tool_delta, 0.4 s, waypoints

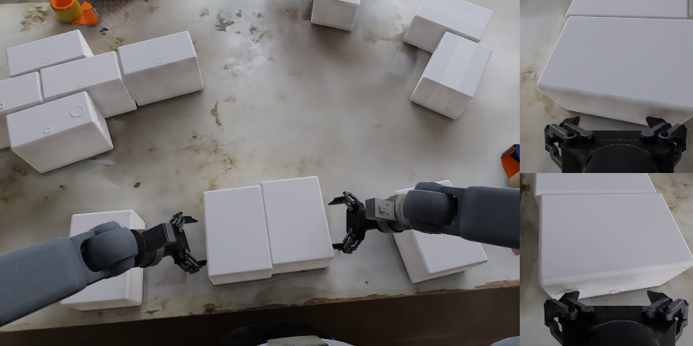R 175 932 287, -53 83 16, 7 -14 99, 102. L -143 933 247, 47 84 29, 34 14 -93, 102. Camera 996, 0 91 42, 100 0 0

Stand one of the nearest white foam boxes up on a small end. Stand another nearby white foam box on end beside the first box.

R514506503500503501500 L517493504499503502500
